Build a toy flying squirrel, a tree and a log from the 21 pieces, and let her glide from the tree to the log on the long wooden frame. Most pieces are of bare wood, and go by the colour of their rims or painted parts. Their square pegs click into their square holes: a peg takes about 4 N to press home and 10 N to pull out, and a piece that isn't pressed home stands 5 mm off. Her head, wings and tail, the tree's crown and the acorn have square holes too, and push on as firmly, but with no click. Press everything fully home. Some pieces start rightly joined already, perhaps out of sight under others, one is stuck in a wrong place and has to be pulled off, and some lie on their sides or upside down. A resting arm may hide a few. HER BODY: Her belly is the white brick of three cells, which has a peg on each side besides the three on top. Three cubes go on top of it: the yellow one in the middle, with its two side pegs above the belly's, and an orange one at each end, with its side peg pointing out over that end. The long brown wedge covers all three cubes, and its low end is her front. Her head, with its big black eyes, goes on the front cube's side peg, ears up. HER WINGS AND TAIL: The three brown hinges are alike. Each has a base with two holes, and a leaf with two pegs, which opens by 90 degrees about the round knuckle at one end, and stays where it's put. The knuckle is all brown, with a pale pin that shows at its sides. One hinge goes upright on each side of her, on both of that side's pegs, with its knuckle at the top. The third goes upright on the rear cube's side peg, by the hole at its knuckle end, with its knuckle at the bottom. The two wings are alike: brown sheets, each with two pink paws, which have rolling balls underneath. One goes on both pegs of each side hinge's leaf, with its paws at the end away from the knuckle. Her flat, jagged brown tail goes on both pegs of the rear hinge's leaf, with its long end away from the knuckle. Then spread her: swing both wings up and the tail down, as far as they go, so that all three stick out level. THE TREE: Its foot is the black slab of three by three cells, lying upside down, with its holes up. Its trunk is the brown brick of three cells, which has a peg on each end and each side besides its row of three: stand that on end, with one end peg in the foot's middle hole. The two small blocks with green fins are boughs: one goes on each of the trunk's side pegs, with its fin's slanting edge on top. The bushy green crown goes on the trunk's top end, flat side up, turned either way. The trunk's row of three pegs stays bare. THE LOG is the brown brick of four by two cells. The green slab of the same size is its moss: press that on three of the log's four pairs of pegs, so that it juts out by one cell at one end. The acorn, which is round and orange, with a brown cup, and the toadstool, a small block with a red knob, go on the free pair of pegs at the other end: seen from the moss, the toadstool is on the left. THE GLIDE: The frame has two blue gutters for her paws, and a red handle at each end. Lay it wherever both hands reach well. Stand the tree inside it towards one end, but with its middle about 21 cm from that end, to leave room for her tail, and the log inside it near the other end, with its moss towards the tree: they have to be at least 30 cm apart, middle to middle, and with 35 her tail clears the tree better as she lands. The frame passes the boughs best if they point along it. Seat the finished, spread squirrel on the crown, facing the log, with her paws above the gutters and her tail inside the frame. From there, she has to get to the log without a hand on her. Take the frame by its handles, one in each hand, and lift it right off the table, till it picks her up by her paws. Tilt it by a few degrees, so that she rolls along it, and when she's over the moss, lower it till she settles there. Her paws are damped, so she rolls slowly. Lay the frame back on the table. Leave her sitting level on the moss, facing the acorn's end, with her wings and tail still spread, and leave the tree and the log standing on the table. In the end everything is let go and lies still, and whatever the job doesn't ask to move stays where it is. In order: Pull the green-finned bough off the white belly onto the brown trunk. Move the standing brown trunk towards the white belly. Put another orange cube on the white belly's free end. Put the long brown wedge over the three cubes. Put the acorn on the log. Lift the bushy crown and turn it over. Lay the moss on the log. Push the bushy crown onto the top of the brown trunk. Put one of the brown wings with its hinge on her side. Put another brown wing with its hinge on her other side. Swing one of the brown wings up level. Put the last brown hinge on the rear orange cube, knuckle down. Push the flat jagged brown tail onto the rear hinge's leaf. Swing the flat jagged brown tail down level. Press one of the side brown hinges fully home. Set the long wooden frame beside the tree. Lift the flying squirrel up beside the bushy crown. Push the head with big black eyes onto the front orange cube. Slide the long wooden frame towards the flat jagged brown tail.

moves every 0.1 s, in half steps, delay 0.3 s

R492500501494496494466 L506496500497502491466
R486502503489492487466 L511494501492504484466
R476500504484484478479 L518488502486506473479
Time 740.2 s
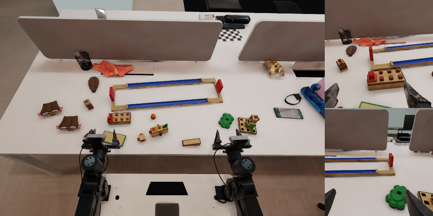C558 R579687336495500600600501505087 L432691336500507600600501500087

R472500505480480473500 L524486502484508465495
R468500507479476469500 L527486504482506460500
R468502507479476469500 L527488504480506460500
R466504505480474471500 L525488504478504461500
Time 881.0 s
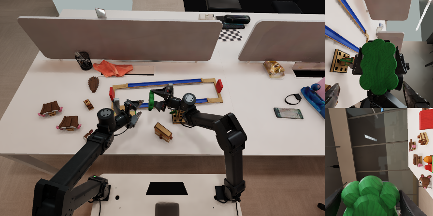C558 R485675375404487525484598488070 L477673358569521570515402514084

L501492504
L501494502
hold
hold
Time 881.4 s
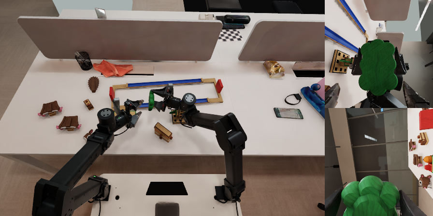C558 R485675375404487525484598488070 L477673358569520570515402513084

hold
hold
hold
L519502519
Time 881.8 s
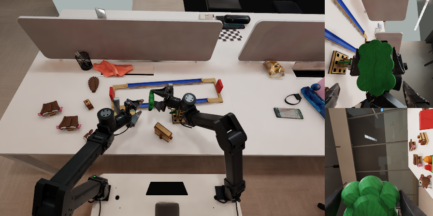C558 R485675375404487525484598488070 L477672358569519570515402511084

L533502533
L533496535503500501500
L527494529
L523496524
L520498521
L515498518
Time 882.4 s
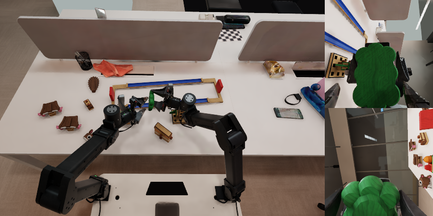C558 R485675375404487525484598488070 L483674364569520570517402511084

L508496510
L507496508
L510496509
L513498513
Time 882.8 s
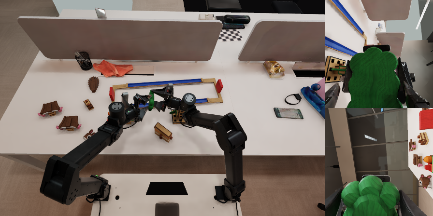C558 R485675375404487525484598488070 L486675367569520570517402511084

L510496511
L507496508
L506496506
L504496505
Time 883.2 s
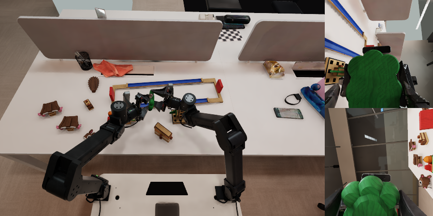C558 R485675375404487525484598488070 L488675369569520570517402511084

L503494503
L501494502
L501494502
L500494500
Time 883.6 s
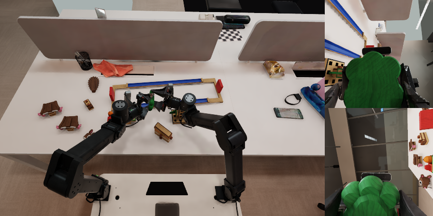C558 R485675375404487525484598488070 L489675369569520570517402511084

L500494500
hold
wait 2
L500500500500500500460
L500500500500500500460
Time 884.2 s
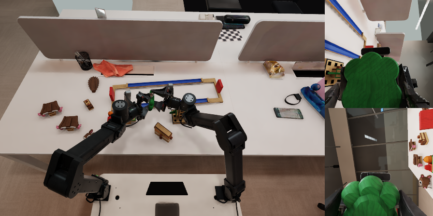C558 R485675375404487525484598488070 L489675369569519570517402511084

L500500500500500500460
L500502500498500501460
L500502500498500501460
L500502500498500501460
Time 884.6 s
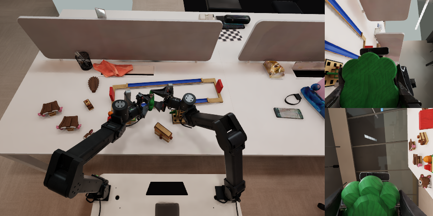C558 R485675375404487525484598488070 L489674370569519570516402511070

hold
hold
hold
hold
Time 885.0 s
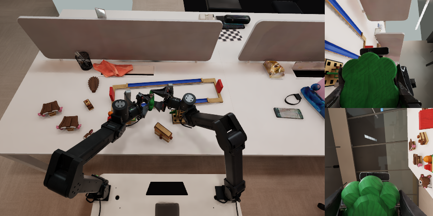C558 R485675375404487525484598487070 L489674370569519570516402511070

R500500500500500500519
R499498498500500500519
R499498498500500500515
L503494501
R516504497 L501494502
R533506493 L501492502
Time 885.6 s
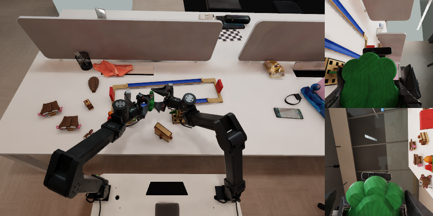C558 R485674375404487525484598488085 L488675369569521570517402513070

R553498488502502499500 L501494502
R566486488506502498500
R561462494513508495500
R553448501521514493500
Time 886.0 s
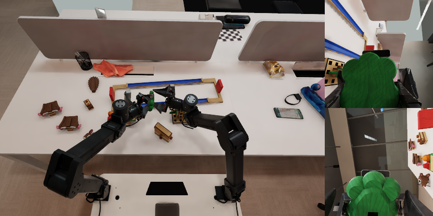C558 R489675374404487526484598488086 L489675369569521570517402512070

R539456502518514492500
R542468507518518485500 L509494508505504509490
R549472508519522483500 L518490515510508516490
R555476507524524479500 L528490520514514527490
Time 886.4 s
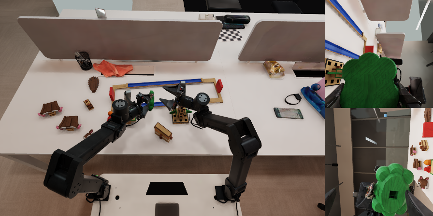C558 R501664374406486531486599502086 L489674370569520570517402512070

R556486504524526477500 L534494520515518533490
R556500502521524474500 L538498519517522537490
R555506500522524471500 L537502517517522538490
R554516498521522468500 L538504512517524538490
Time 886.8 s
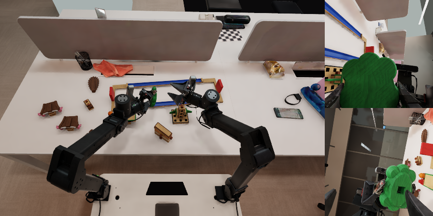C558 R511658375410490543498598520086 L493671375570523567530404502070

R554524498519522468500 L537506510517524537490
R554534496516520467500 L537506509516526535490
R555540494516520465500 L534508507516526535490
R554548492515518463500 L533510504516528535490
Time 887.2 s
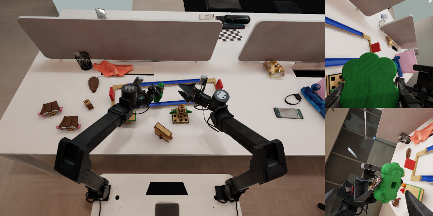C558 R520657374415497553517593532086 L499669379573530562547413487070

R552554491514516461500 L534512501518528534490
R552562491512514460500 L535514498517530532490
R551564489509512459500 L535514498517530532490
R548570486507510459500 L532516495517530530490
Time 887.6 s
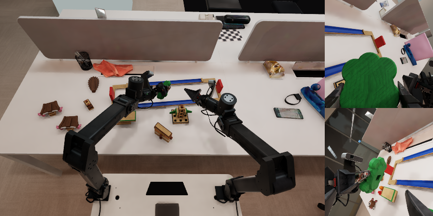C558 R532663372424508564543581540086 L506669382575539554561428467070

R547574484505508460500 L529518492516532528490
R532554487503504472500 L520514491511522520490
R529554486502504474500 L518514490510522518490
R534564482502504470500 L522514490511526520490
